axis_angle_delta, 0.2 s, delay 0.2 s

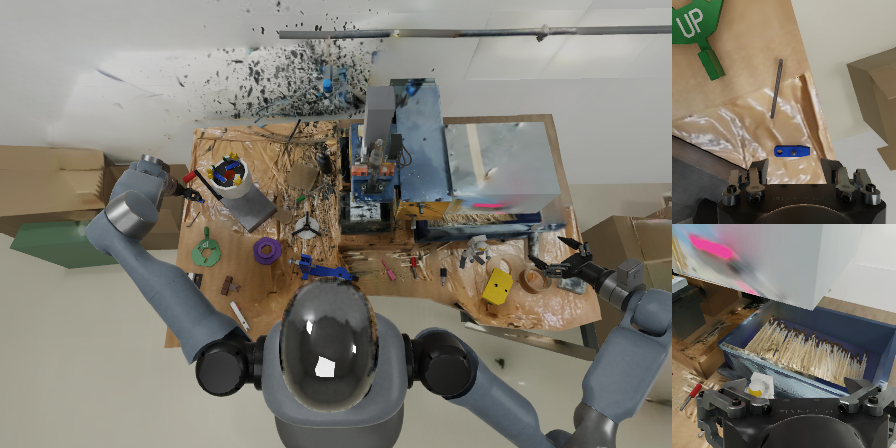R 294 -572 282, 70 40 -60, 49 -87 -2, 103. L 575 511 41, 24 -8 -97, 30 95 0, 58. Camera -16 -15 1283, 36 1 -93, -1 -100 -1

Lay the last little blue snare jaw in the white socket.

left position: 0.0 -0.1 -1.1; rotation: -0.71 -0.50 0.49 0.9; gripper: 6.0
